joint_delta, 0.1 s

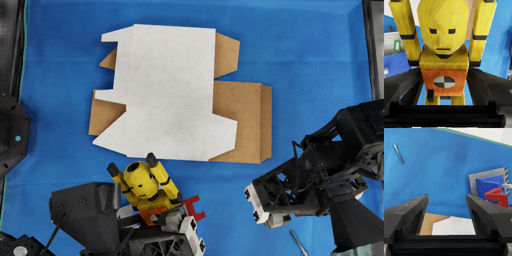R joints 12 -6 7 23 77 -96, -147 -122 277, -42 13 -90, -20 95 23, 49. L joints -35 16 -18 37 96 -141, -149 52 288, 53 -30 -79, 18 -87 45, 48. Camera -129 24 789, 20 -2 -98, 1 -100 2

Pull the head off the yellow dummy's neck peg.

R452536440557513514499 L465469556551514529457
